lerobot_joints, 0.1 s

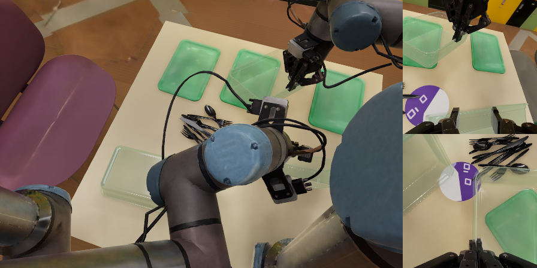R joints 76 -78 105 -105 -84 42, 507 -260 137, -17 14 -98, 82 56 -6, 3. L joints 10 -89 127 -161 -73 125, 299 -192 204, 37 -47 -80, -39 -86 32, 45. Camera 67 -5 769, 42 -1 -91, -1 -100 0
{"right_j1.pos": 76.3, "right_j2.pos": -78.2, "right_j3.pos": 104.9, "right_j4.pos": -105.2, "right_j5.pos": -84.1, "right_j6.pos": 42.3, "right_grip.pos": 3, "left_j1.pos": 10.1, "left_j2.pos": -89.5, "left_j3.pos": 127.2, "left_j4.pos": -161.3, "left_j5.pos": -73.3, "left_j6.pos": 124.9, "left_grip.pos": 52}

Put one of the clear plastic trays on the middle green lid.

{"right_j1.pos": 77.1, "right_j2.pos": -72.9, "right_j3.pos": 104.5, "right_j4.pos": -118.2, "right_j5.pos": -81.4, "right_j6.pos": 21.9, "right_grip.pos": 0, "left_j1.pos": 10.1, "left_j2.pos": -89.5, "left_j3.pos": 127.2, "left_j4.pos": -161.3, "left_j5.pos": -73.3, "left_j6.pos": 124.9, "left_grip.pos": 52}
